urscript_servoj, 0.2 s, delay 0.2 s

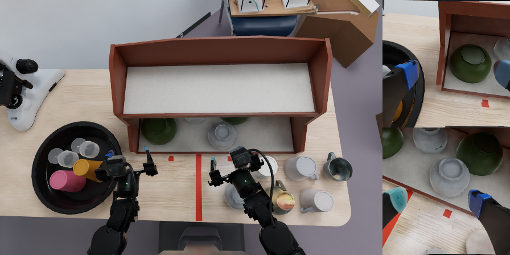R joints -17 21 -21 108 4 0 -19, 269 -75 138, 76 24 -61, 35 -93 7, 79. L joints 20 -32 13 111 -25 26 6, 277 223 184, 90 13 -41, 15 -99 0, 92. Camera 150 -3 850, 28 5 -96, 0 -100 -6
servoj([-0.2909, 0.3643, -0.3612, 1.8778, 0.0723, -0.0078, -0.3356]) # right
rq_move(36) # right
servoj([0.3413, -0.5527, 0.2219, 1.9384, -0.4441, 0.4518, 0.1057]) # left
rq_move(1) # left

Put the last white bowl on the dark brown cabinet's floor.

servoj([-0.5717, 0.4399, -0.3285, 1.9470, 0.0649, -0.0617, -0.1491]) # right
rq_move(40) # right
rq_move(0) # left
